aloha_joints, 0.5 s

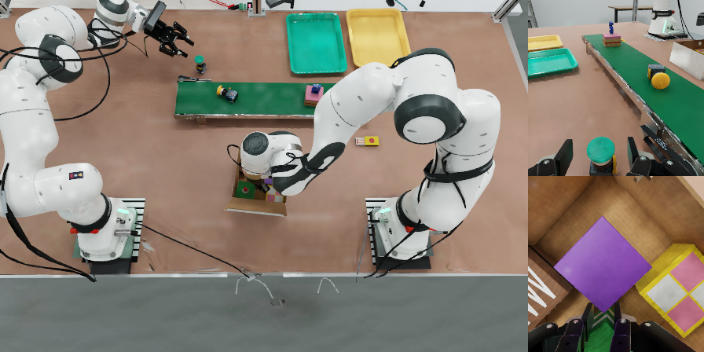R joints 47 29 27 -128 -28 152 148, 120 1 34, 0 0 -100, -79 -62 0, 26. L joints 15 65 -27 -65 -36 100 122, 665 271 121, -32 -84 -44, -94 35 0, 61. Camera -224 -12 1124, 33 -2 -95, -1 -100 1
[0.253, 1.126, -0.479, -1.132, -0.625, 1.751, 2.137, 0.69, 0.824, 0.504, 0.470, -2.230, -0.486, 2.646, 2.582, 0.29]

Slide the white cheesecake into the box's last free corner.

[0.253, 1.126, -0.479, -1.132, -0.625, 1.751, 2.137, 0.69, 0.788, 0.474, 0.469, -2.279, -0.482, 2.667, 2.557, 0.29]
